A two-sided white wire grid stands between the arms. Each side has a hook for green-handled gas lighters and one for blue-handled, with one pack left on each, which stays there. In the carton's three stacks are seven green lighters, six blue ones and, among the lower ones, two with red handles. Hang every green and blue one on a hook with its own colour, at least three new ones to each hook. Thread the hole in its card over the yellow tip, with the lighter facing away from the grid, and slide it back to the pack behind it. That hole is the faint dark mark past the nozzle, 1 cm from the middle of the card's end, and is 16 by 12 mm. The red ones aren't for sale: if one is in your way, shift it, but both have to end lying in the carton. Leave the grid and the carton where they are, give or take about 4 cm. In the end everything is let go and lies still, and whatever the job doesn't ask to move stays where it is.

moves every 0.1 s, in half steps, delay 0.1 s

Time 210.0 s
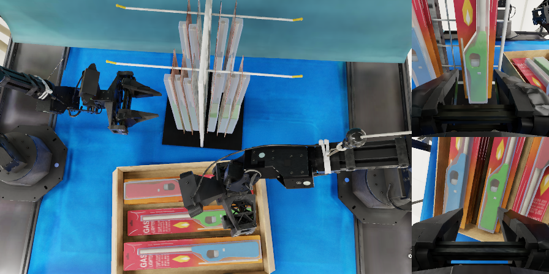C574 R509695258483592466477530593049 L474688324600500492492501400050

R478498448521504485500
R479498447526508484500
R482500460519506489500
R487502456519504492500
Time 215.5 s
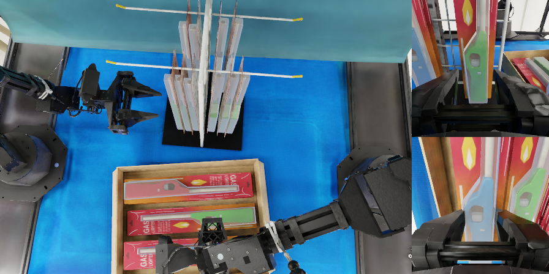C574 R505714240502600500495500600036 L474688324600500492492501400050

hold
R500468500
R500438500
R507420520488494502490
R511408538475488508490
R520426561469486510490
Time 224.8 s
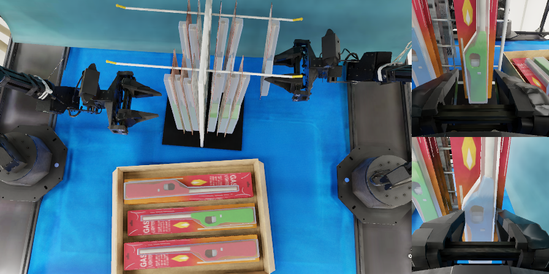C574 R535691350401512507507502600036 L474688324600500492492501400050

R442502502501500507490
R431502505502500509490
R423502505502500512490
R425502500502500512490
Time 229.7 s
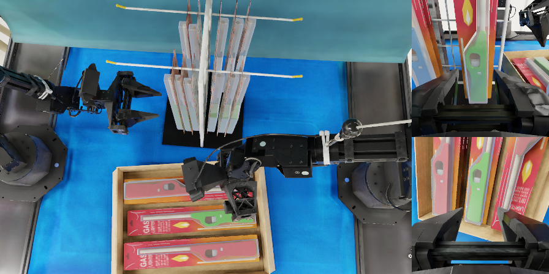C574 R511698267486595471482526595049 L474688324600500492492501400050

R462528467532512479500
R465532474528510484500
R476524486521508490500
R482522494515506496500
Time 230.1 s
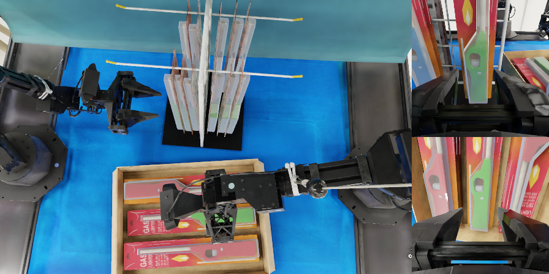C574 R506703261499599489491511599049 L474688324600500492492501400050

R486520499509504498500
R487522500507504499500
R487518500506504501500
R486514499506502501500
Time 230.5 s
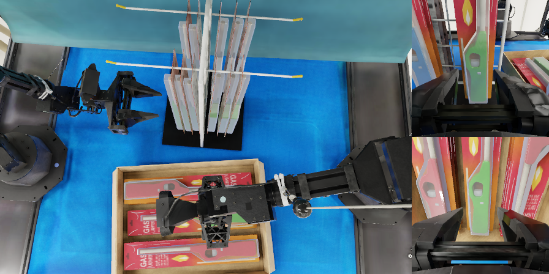C574 R505708260502600495494506600049 L474688324600500492492501400050

R487514497
R489514499504502502500
R487514500504504502500
R488510502
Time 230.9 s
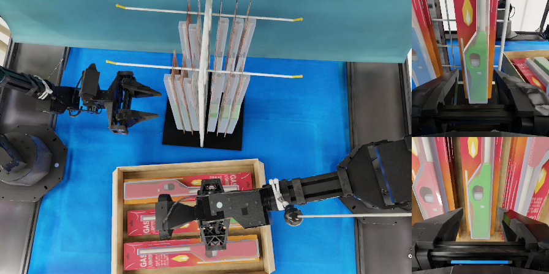C574 R505711260504600497494503600049 L474688324600500492492501400050

R488502502
R488498502
R490498501
R488496502
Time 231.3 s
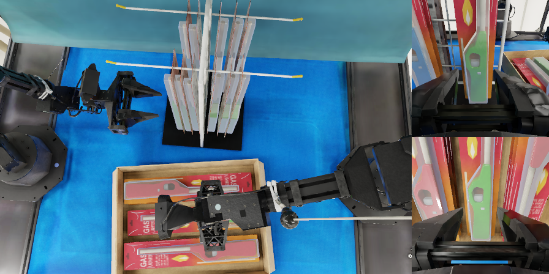C574 R504712259504600498495503600049 L474688324600500492492501400050

R493498501
R497500503
hold
hold
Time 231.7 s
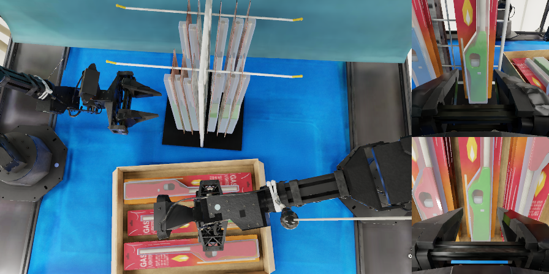C574 R503711259502600498495502600049 L474688324600500492492501400050

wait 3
R500520503503500500500
R500536503
R504542502503498500500
R510542499
R512536498
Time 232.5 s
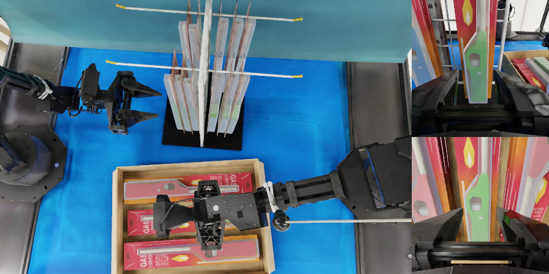C574 R502716260500600499496501600049 L474688324600500492492501400050

R512534498
R512530498
R512528498
R512526498
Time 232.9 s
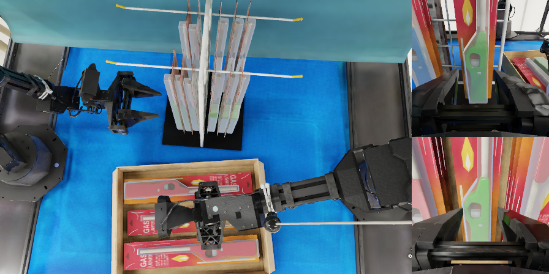C574 R502720260500600499496501600049 L474688324600500492492501400050

R512524498
R512524498
R514520498
R512514498
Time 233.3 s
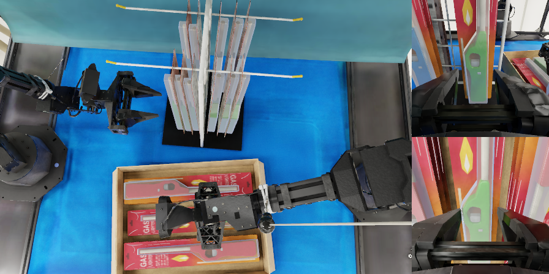C574 R502723260500600499496501600049 L474688324600500492492501400050

R512510498
R512508498
R512506498
R512506498
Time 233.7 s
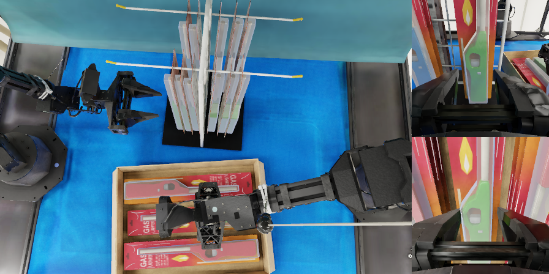C574 R503724260500600499496501600049 L474688324600500492492501400050

R509506498
R504502499
hold
hold
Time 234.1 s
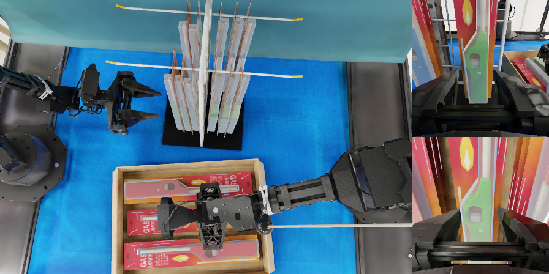C574 R503724260501600499495501600049 L474688324600500492492501400050

hold
R500500500499500498460
R500500500499500498460
R501502502500500500465
R498500501500500500465
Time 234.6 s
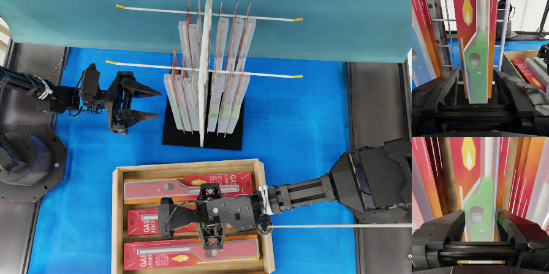C574 R504724260502600499495501600035 L474688324600500492492501400050

R498500501500500500465
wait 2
R498470501
R500438500
R504406505494498502490
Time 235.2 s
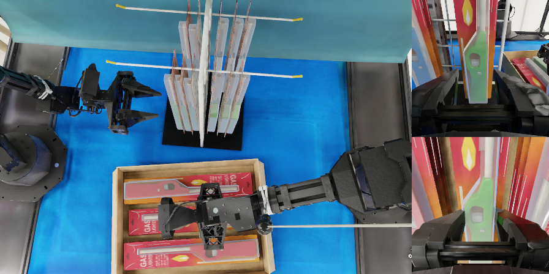C574 R505724260504600500495501600035 L474688324600500492492501400050

R505380512487498506490
R520394527475498508490
R536418546466500510490
R532448541472502507490
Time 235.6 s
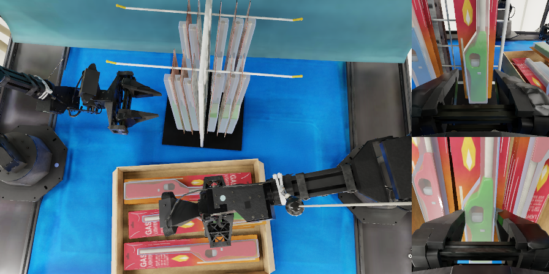C574 R508709261504599490491510599035 L474688324600500492492501400050

R540466542472504507490
R551474539469500510490
R548474535471502512490
R552478543473506515490
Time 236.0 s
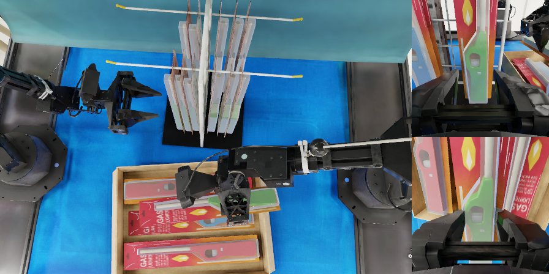C574 R516704268501596473489527596035 L474688324600500492492501400050

R559482542470504517490
R556486539473504517490
R557486541474508519490
R561488538472508523490
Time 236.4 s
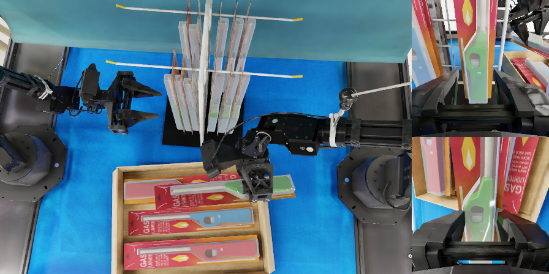C574 R525702276492590457486541590035 L474688324600500492492501400050

R550490531477508522490
R553492532479510525490
R561492530478508529490
R546492524482510523490
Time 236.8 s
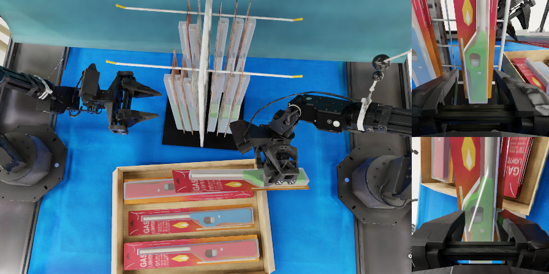C574 R535700281478581446480550584035 L474688324600500492492501400050

R545492522482512525490
R553492516480508532490
R556488521480512538490
R554488520480516538490
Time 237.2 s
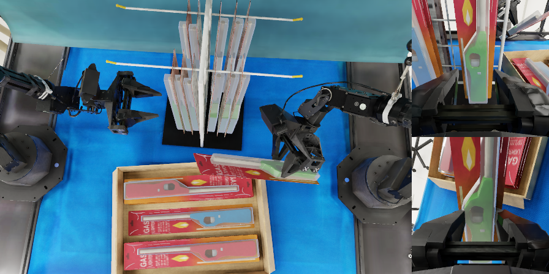C574 R545698287458568440472553580035 L474688324600500492492501400050

R546488514482518541490
R540488511482518541490
R536492512487522540490
R533494511488524539490
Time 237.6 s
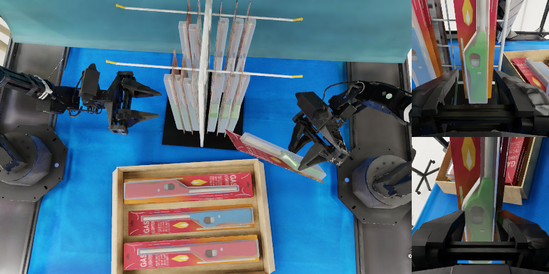C574 R552696290440553441466550580035 L474688324600500492492501400050

R527498511490528537490
R523500512491530536490
R517500514491532533490
R511498517493534532490
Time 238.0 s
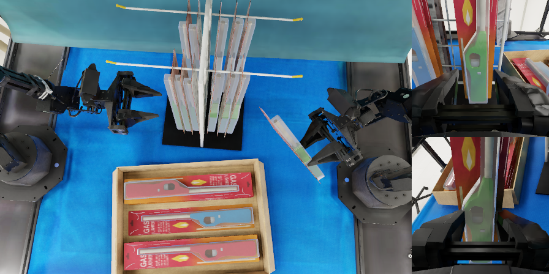C574 R557696293421537451467542585036 L474688324600500492492501400050

R505494522497536531490
R502492527502536530490
R498486535506534529490
R495482541509532526490
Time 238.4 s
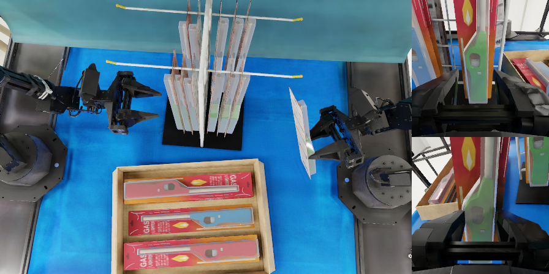C574 R558694299407523470478531592036 L474688324600500492492501400050

R490476547513530525490
R487474550515530524490
R487474550515526521490
R487476547515522518490
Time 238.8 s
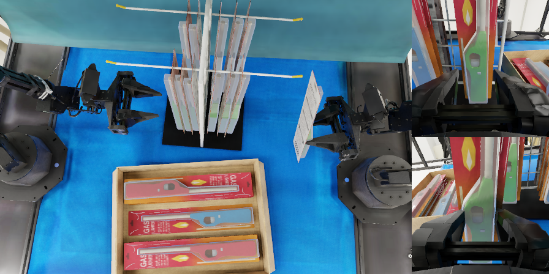C574 R557690309401512489491515598036 L474688324600500492492501400050

R492484528509514514490
R488486523506510510490
R488486523506508508490
R488488523506508508490
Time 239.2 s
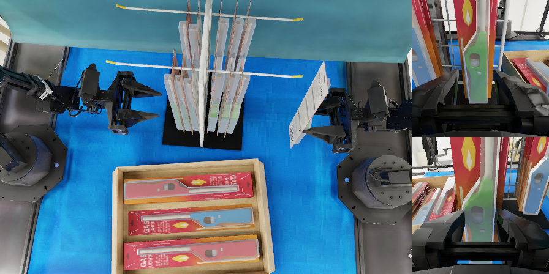C574 R555687315400506500500506600036 L474688324600500492492501400050

R491490518505506506490
R489498512501502502490
R486504509499500498490
R484506506499500496490
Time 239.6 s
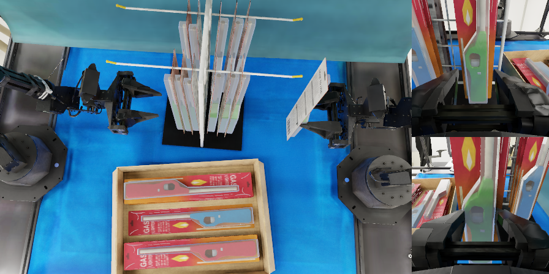C574 R554686318400505503503501600036 L474688324600500492492501400050

R484506506
R484506506499500496490
R487504506
R491504502
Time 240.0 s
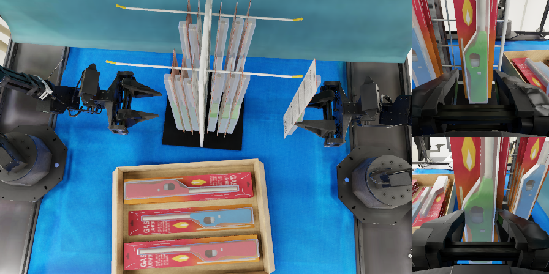C574 R551687319400508503503499600036 L474688324600500492492501400050

hold
hold
hold
hold
hold
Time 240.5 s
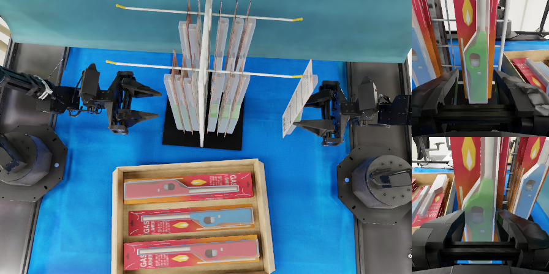C574 R550687319400509503503499600036 L474688324600500492492501400050

hold
hold
hold
hold
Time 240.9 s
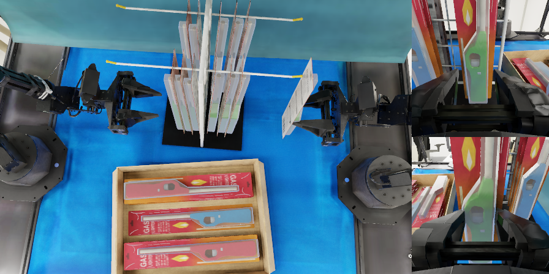C574 R550687319400508503503500600036 L474688324600500492492501400050

R497502500497498497490
R494504499
R493506501501498494490
R492506499502498493490
R491506502502498493490
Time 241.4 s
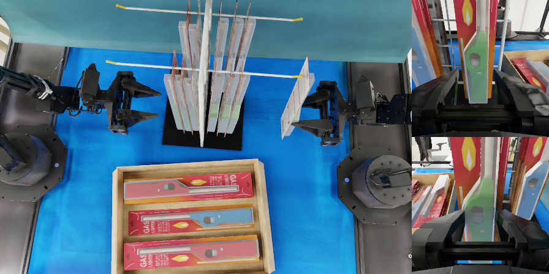C574 R549688319401511501501502600036 L474688324600500492492501400050

R490506503503498495490
R488508505503500495490
R488512505502500493490
R493508504
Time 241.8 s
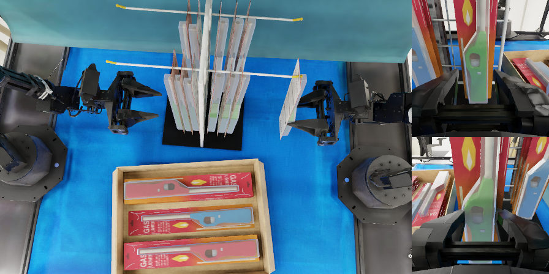C574 R547689319401513500500501600036 L474688324600500492492501400050

R490504503
R488502505
R484502503
R487502503
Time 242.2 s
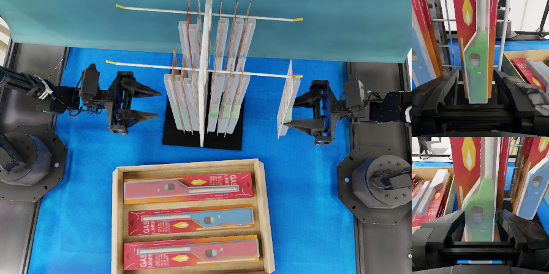C574 R545690320401515500500501600036 L474688324600500492492501400050

R493502504
R498502504
hold
hold
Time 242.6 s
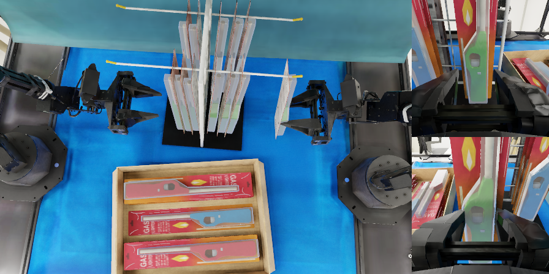C574 R544690320401515500500501600036 L474688324600500492492501400050

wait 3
R470504502501502502490
R441504505501504507490
R435504500501502507490
R430502501501504510490
R427502506502508514490
